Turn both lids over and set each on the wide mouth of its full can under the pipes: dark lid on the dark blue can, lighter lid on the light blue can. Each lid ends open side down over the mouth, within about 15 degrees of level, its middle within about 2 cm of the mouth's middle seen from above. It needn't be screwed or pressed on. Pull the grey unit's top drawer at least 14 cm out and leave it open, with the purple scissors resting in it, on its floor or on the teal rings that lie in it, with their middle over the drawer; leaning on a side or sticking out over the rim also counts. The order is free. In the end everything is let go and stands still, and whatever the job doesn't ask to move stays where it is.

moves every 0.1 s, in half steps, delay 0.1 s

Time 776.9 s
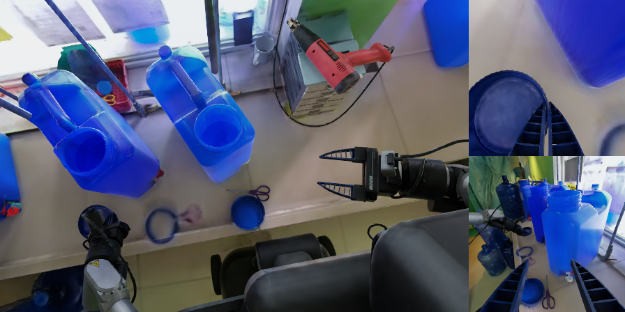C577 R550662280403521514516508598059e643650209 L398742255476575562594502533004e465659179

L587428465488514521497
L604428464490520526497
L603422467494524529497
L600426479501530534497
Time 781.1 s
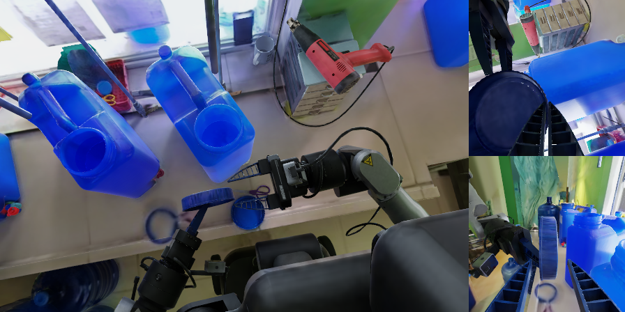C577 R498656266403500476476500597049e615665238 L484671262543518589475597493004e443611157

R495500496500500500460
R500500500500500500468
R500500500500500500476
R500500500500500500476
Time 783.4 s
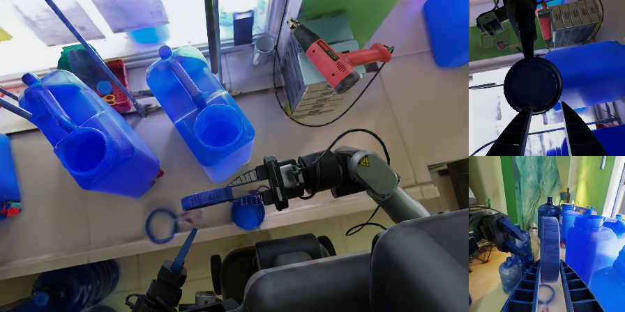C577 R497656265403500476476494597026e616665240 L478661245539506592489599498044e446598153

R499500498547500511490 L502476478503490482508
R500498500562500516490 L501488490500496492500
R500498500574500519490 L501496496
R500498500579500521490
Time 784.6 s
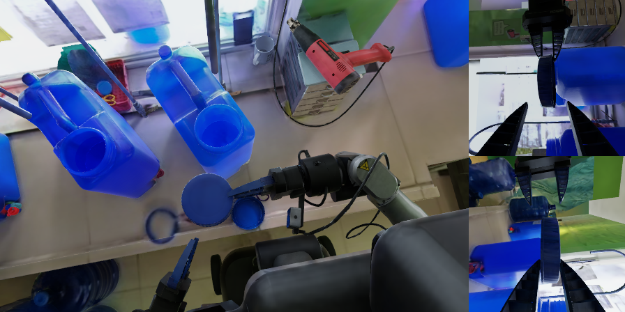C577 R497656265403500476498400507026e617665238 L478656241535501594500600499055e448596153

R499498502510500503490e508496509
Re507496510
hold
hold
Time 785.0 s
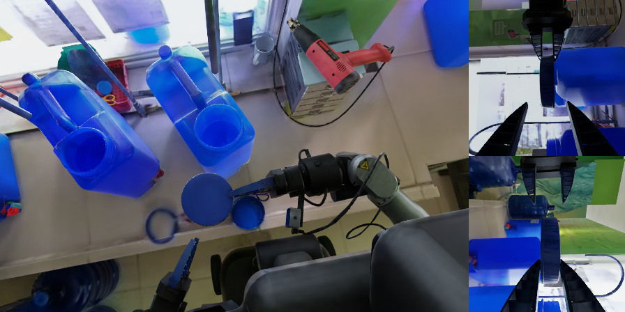C577 R497656265403500476500400500026e617665238 L478656241534500594500600500055e448596153

hold
L504500516
L508500529498500501500
L512500539498500501494
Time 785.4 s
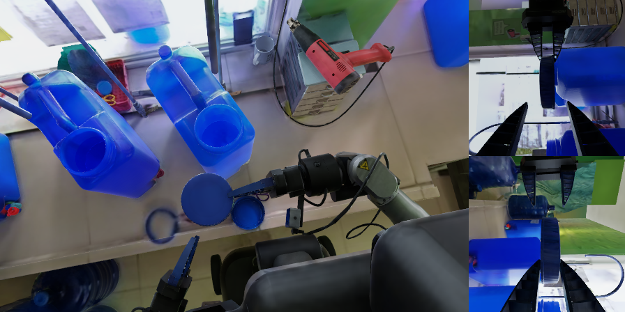C577 R497656265403500476500400500026e617665238 L479656244534501594500600499055e447597153

L513498541498500499494
L511498534500500500493
L507498525
L502500513502500501460
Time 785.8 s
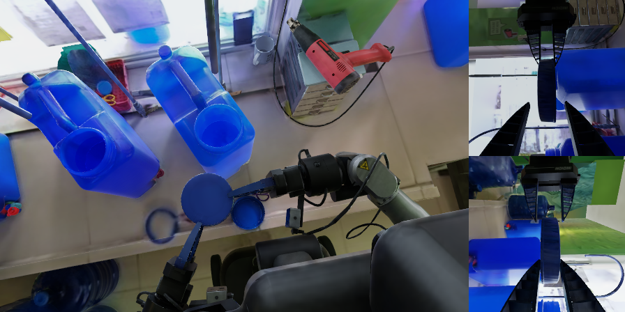C577 R497656265403500476500400500026e617665238 L482656250535502594500600498049e447599153

L499500504500500500460
L498502499500500500467
L498502499500498500476
L498502499499498502476
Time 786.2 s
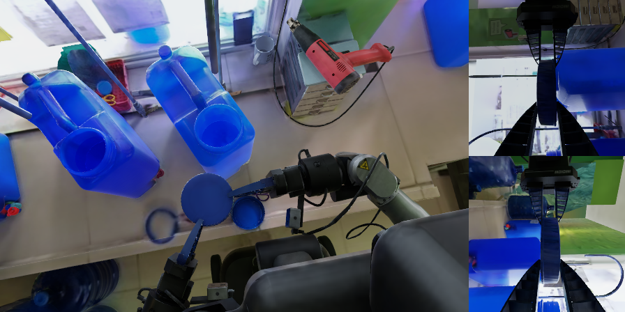C577 R497656265403499476500400500026e617665238 L482656251535501594500600499026e447600153

L498502499499500502476
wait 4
R500502500500500500516
R500502500500500500516
R500500500500500500513
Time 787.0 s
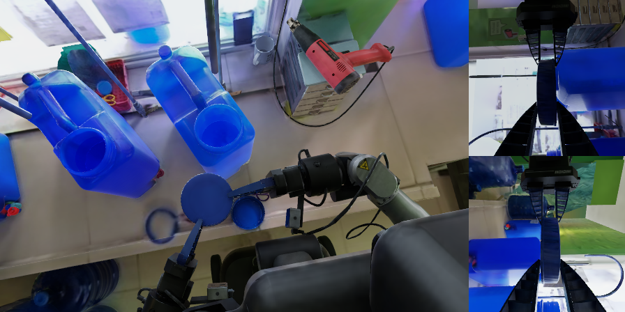C577 R497656265403500476500400500038e617665238 L482656251534501594499600499026e447600153

hold
hold
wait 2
R522500504
R541500510
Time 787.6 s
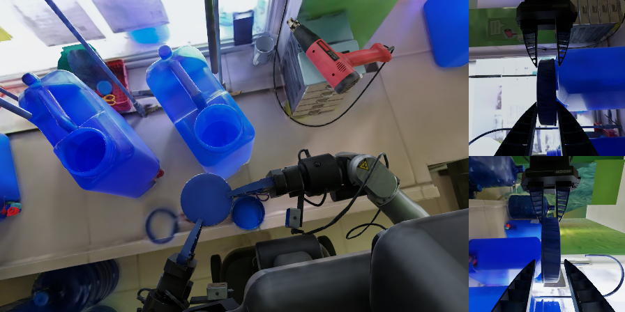C577 R498656265403499475501400500040e619664238 L482656251534501594499600499026e447600153

R575504520501502498508
R599504524499502498508
R588532519485506481500 L480494505
R566556511470508466500 L458488509
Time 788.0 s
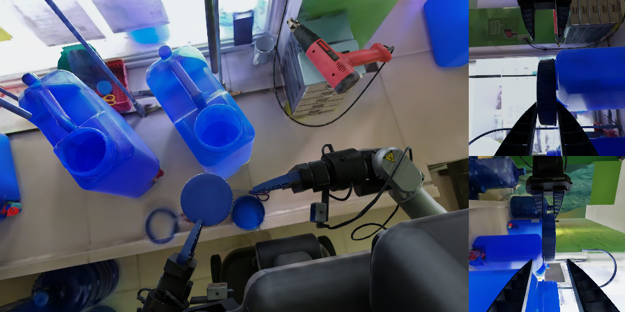C577 R515658269403504477495400505048e629661236 L480656252534502594499600498026e445598154

R543576494467510461500 L425476516
R531590488466510461500 L400470521
R522600475464508460494 L388466526501504504490
R517606476466510461494 L384466527498504506490
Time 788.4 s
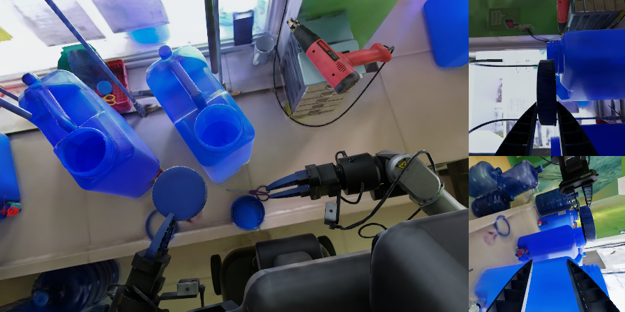C577 R522677268406526480468411532046e637656234 L461650256535502594500600498026e440592160

R516608473466510461494e499502496 L382464526498502506490
R514612473464510460500e488508499 L380464526498502506490e483482529
R510610472463512462500 L380468528494502505490
R508610471466510461500 L380468528494500507490
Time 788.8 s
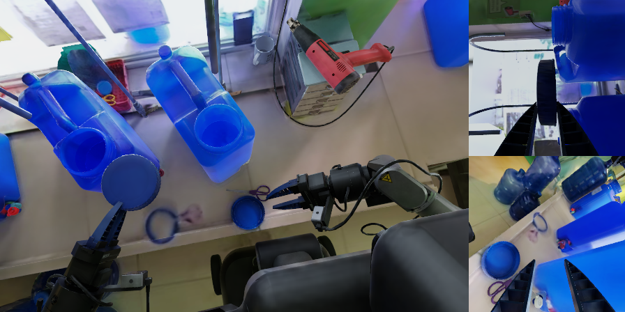C577 R525697264414546479451432554040e637656235 L439644260536505593498600496026e436587168

R506608471466510461500 L382472528490500505490
R504606472467510461500 L383476529488498505490
R502602471467512461495 L401480526490498505490
R498598470468512460495 L417484520491498504490
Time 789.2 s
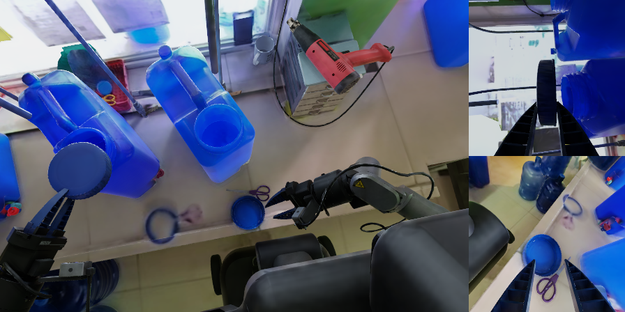C577 R528723257430565471441469574038e629660239 L413639266535514593495599487026e430585178

R493580473471510464500 L442486514493498502490
R488564478475508470500 L462490510
R489544487483506479500 L482494505
R491526489489504487500 L495500503
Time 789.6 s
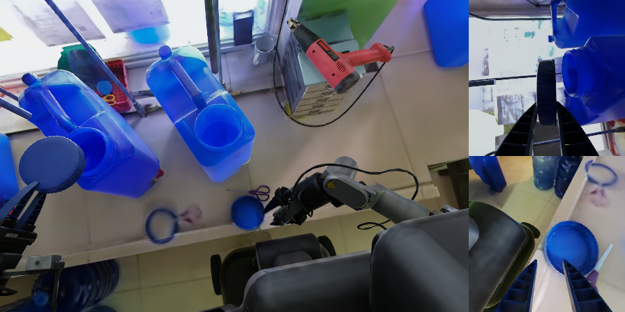C577 R527737253443574463442496581036e619663242 L404636269534517593494599484026e428585183

R495512494495502494500
R497502497
hold
hold
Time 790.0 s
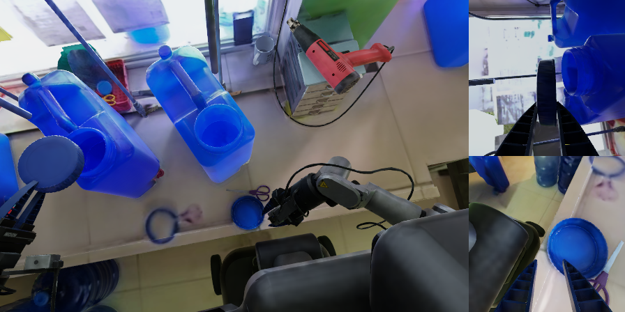C577 R527739252445574462443500582036e617664243 L404637269534517593494599484026e427586184

L512508516500500500509
L522518531502500499500
L534526547
L536534554503500497500
L530530540
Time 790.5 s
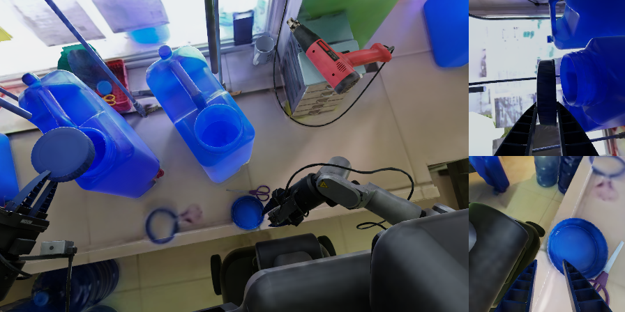C577 R527739252445574462443500582036e617664243 L408641276533515593495599486026e426586187

L521528523
L508526509500500500500
L505524504
L498518491500502500500
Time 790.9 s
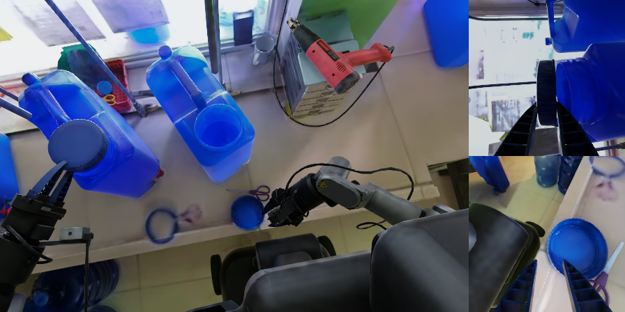C577 R527739252445574462443500582036e617664243 L412646280533513593496599487026e424587195

L494510484502502499500e494500550
L494508484
L499510487
L498506493502500501500
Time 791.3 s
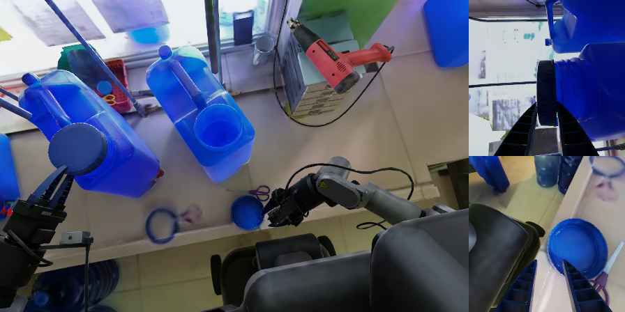C577 R527739252445574462443500582036e617664243 L411647278534511593497599489026e423588204

L497510495507500498500
L501520496509500496500e494540571
L502528494512500495500
L502530492510500495500
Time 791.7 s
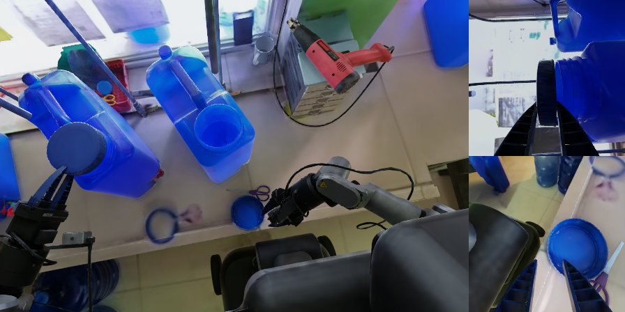C577 R527739252445574462443500582036e617664243 L410648278534502594499600498026e423594213

L502528494507500496500
L499516496e497526495
L501510496e498508487
L497502497
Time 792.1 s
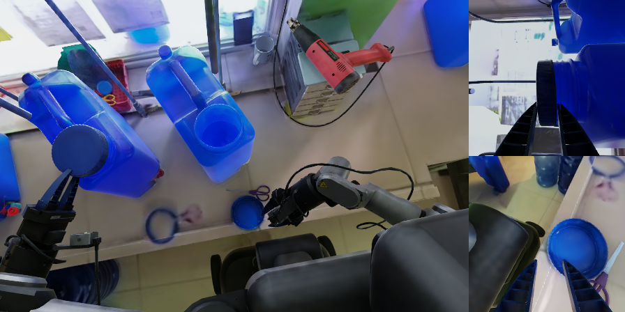C577 R527739252445574462443500582036e617664243 L411652278534498594501600502027e422601217

hold
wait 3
L499502498500500500490
hold
hold
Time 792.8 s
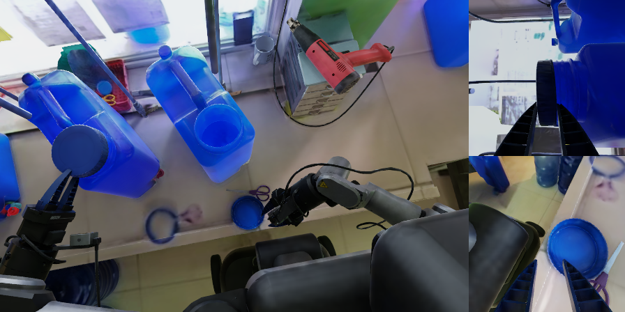C577 R527739252445574462443500582036e617664243 L411652278534497594501600502027e422600216

hold
hold
L500484500
L500468500498500501490
L500458500486500506490
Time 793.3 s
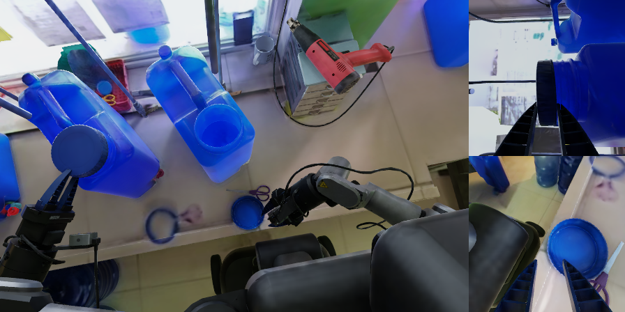C577 R527739252445574462443500582036e617664243 L411649277534500594500600500026e423596210

L501458502474500509490e517414361
L498454506483500510490
L497458510491500510490
L501472511
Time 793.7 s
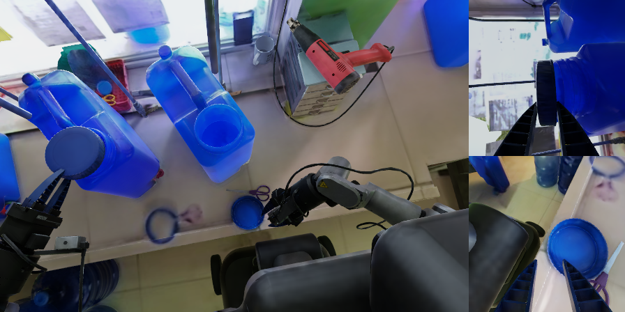C577 R527739252445574462443500582036e617664243 L410645276534517593495598483026e425585193

L502486507
L505496504
L505496504
L505496504
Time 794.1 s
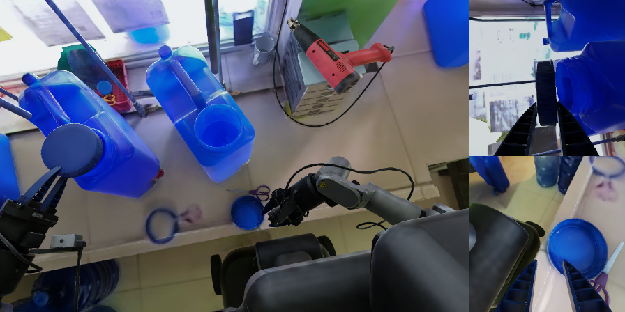C577 R527739252445574462443500582036e617664243 L410643277533518592494598483026e426584189

L503496505
hold
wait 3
L505504512496500501509
L508508521491500504500
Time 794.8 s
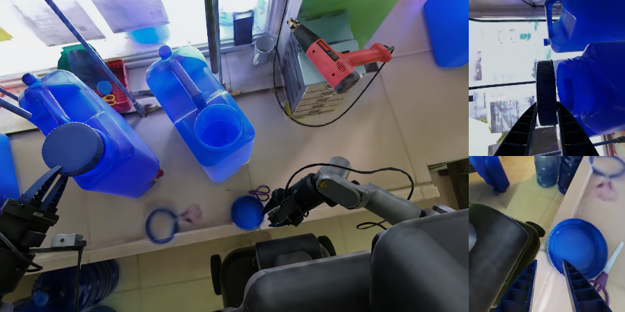C577 R527739252445574462443500582036e617664243 L411643278534518592494598483026e426584189

L508510517493500502500
L502514509
L501522502
L501522498
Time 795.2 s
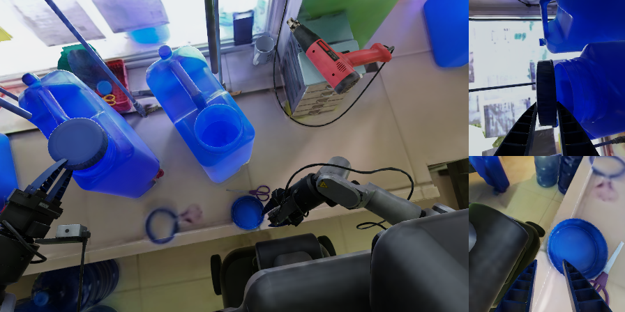C577 R527739252445574462443500582036e617664243 L412645281533522592493598479027e426584190

L496514491
L493506481
L492504483502500501500
L495504488
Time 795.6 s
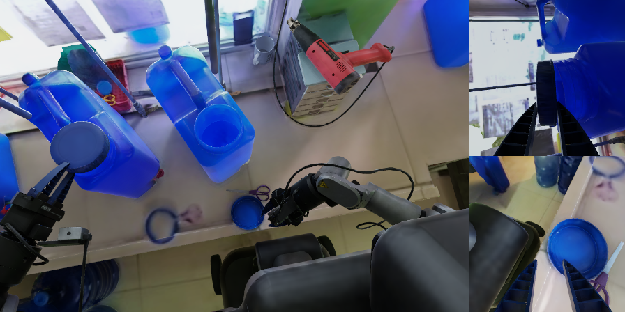C577 R527739252445574462443500582036e617664243 L411647280534521592493598480027e425585192

L498508493502500499500
L498512493507500498500
L500520494510500495500
L500524494512500493500
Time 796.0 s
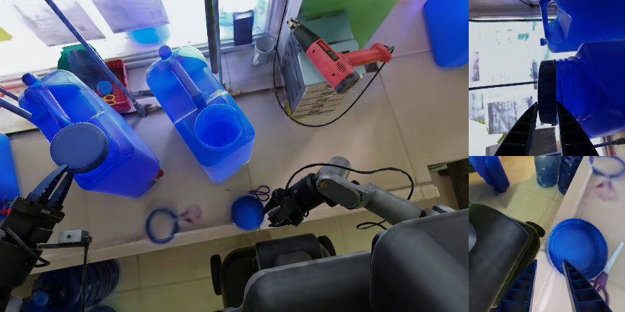C577 R527739252445574462443500582036e617664243 L411647279534513593495599488026e424588200

L500530492512500495500
L501532490510500495500
L501524490
L500512494
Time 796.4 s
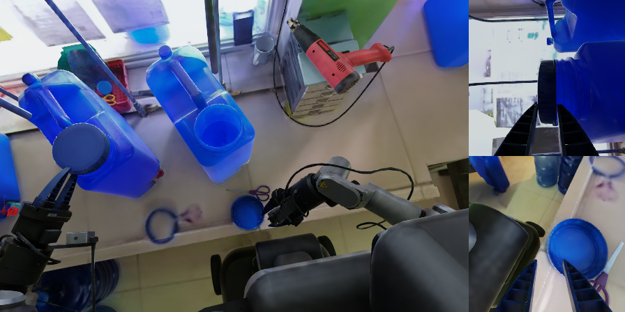C577 R527739252445574462443500582036e617664243 L411652278534505594499600495026e422594212

hold
hold
hold
L499500496500500500514
L497500495500500500510
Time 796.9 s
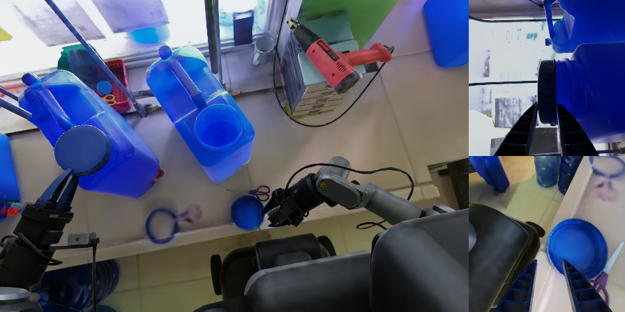C577 R527739252445574462443500582036e617664243 L411652278534505594499600495028e422595213

L490500476500500500507
L484500456
L476488433491500504500
L471474419482500505500e504454428
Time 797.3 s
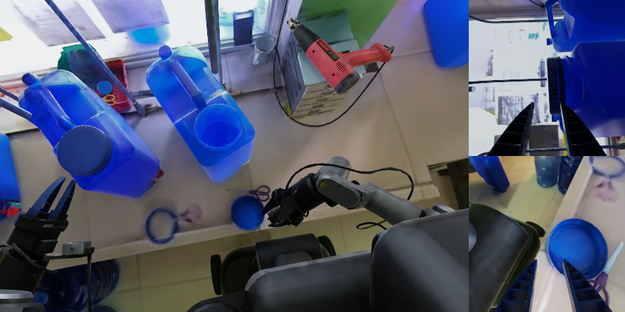C577 R527739252445574462443500582036e617664243 L409651270535507593498600493037e423594209

L469464428483498508500e510444415
L475460449488498507500
L486474475494498505500
L493490494
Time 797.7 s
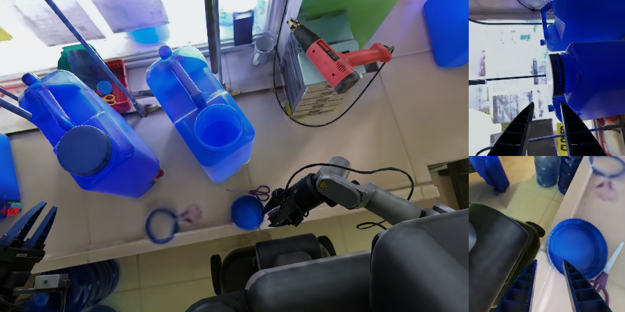C577 R527739252445574462443500582036e617664243 L403644258533518593494598483037e424587198

hold
hold
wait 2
R486518492490500499500
R474534482482500499500
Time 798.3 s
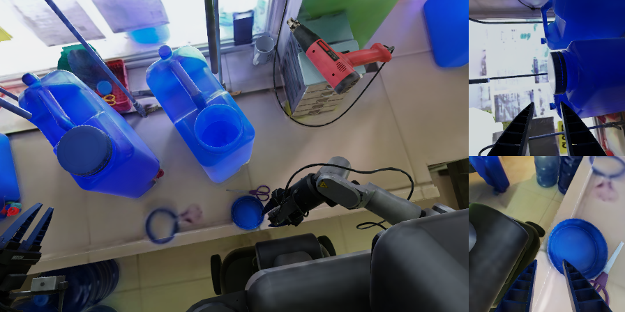C577 R526739252445574461443501582036e615664244 L403644258534517593494598484037e424586196

R471538479484500497500
R473538480488500499500
R476532481
R482528482e482498511
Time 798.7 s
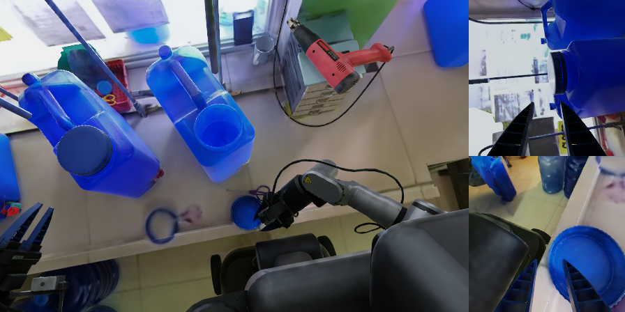C577 R520746248445569454443509581036e606665246 L403644258534517593494598484037e424586196

R491514489501500498465e497496512
R503506497501498498465
R507504504501500498480
R505504504
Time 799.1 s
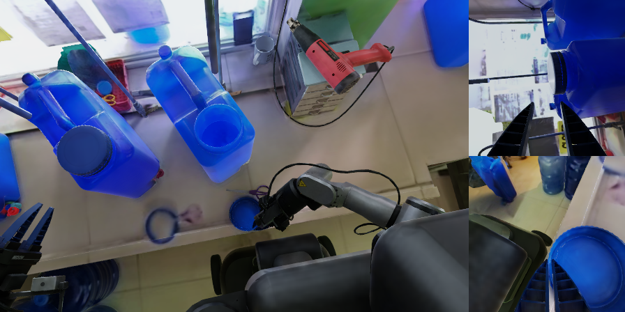C577 R518749246445569453442509581005e604665247 L403644258534517593494598484037e424586196

R506502502
R504502501
R504504501
hold
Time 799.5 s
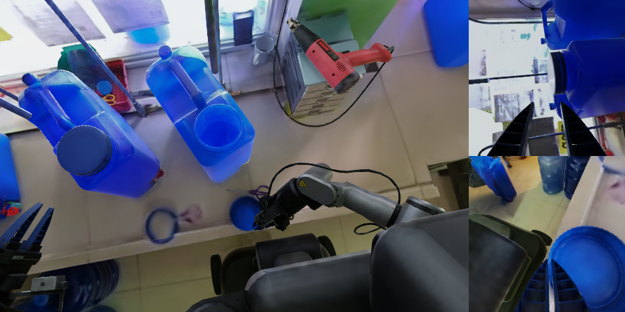C577 R518749246445569453443509581004e605665247 L403644258534517593494598484037e424586196

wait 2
R502480501 L524506503496504493500
R502458501 L546514505494506486500
R501434502508498507497 L578520510491512474500
R505424504515498513497 L602528513487516467500
R521430512529496523497 L618530515485516465507
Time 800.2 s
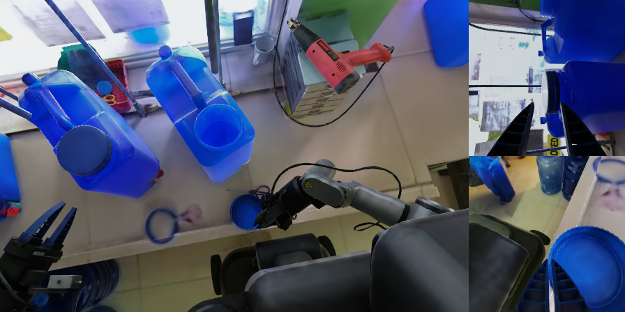C577 R519740247444570456443505582004e611664246 L416649259542518589506597477037e425585195

R530440525540496528497 L623530515483516464507
R542446533544498527497 L625530515483516464506
R548444537546498528497 L625530515481516463500
R555444539547500526497 L627532514479516465500
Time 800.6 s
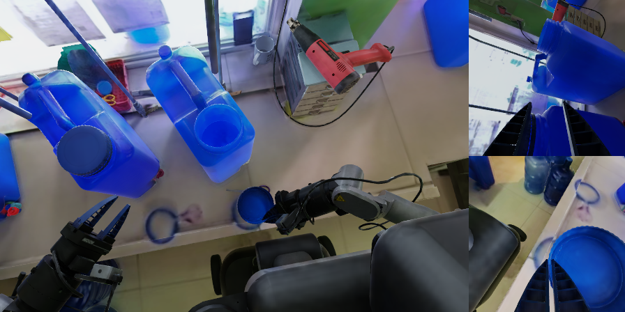C577 R525727254432569475443470576004e629660239 L442656262557516581527589463045e425585196

R557446541547500524497 L627530514478516467500
R559446542548500522498 L630528513476516466506
R560446544548502522498 L630528513476514468506
R562444545548504520498 L630526513475514470506
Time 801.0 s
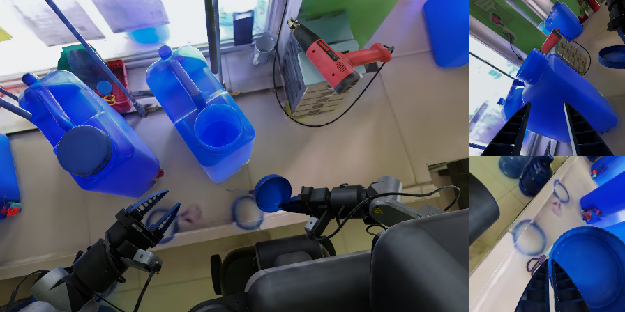C577 R536716264420559499451435558004e646650230 L468663265569514571542572446049e423589204

R557452539543504517498 L630524511473514469500
R539470524527504508498 L575514507485508481500
R532480520521504506498 L577514508485510481500e504530557
R525472520522502509498 L553512505487506488500
